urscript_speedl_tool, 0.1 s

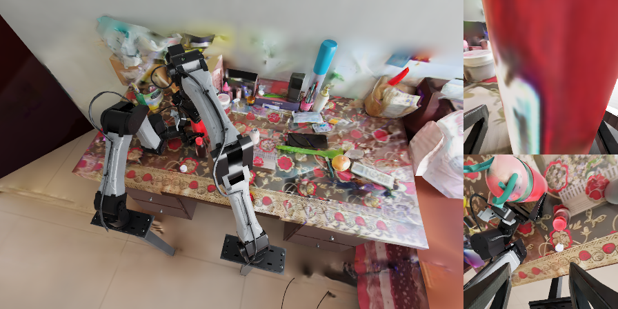R -134 555 506, -14 96 25, 73 27 -62, 57. L -148 773 635, 95 4 30, 30 -5 -95, 97. Camera 809, 0 85 53, 100 0 0

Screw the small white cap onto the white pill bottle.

speedl(in_tool([-0.045, 0.006, 0.058, -0.14, -0.03, -0.31]), a=5) # right
rq_move(111) # right
speedl(in_tool([0.030, -0.001, -0.129, 0.15, -0.07, -0.05]), a=5) # left
rq_move(1) # left
